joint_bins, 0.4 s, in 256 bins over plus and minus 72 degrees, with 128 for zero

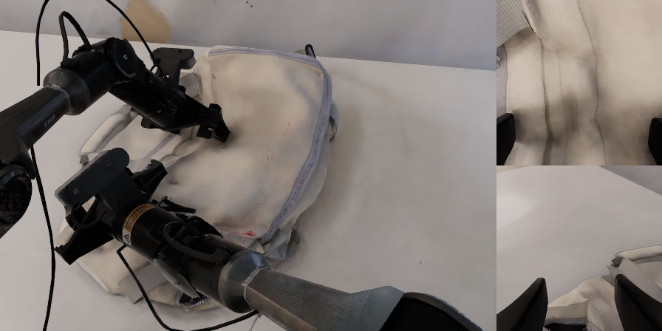R joints 59 122 -84 0 -11 0, 320 223 157, 49 78 -39, 85 -52 2, 49. L joints -12 132 -107 -30 52 21, 509 115 73, 25 -43 -86, -33 -88 34, 94. Camera 0 -37 730, 56 8 -82, 13 -99 0

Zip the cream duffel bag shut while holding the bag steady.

128 127 129 129 128 127 130 129 123 126 130 134 126 246
